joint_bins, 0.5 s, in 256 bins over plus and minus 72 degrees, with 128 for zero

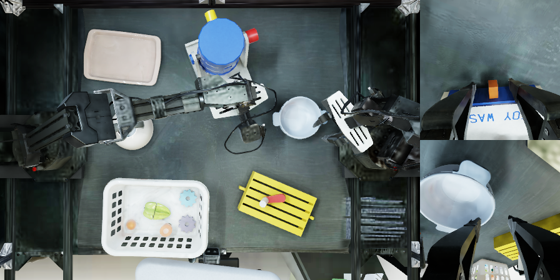R joints -33 -36 60 16 59 109, 41 -291 98, -14 22 -97, -85 -53 0, 32. L joints 13 46 -32 0 75 81, 127 -63 23, 0 0 -100, -35 94 0, 42. Camera 8 16 870, 1 -1 -100, 0 -100 1

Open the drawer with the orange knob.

128 128 128 128 128 128 138 128 127 130 128 126 128 0
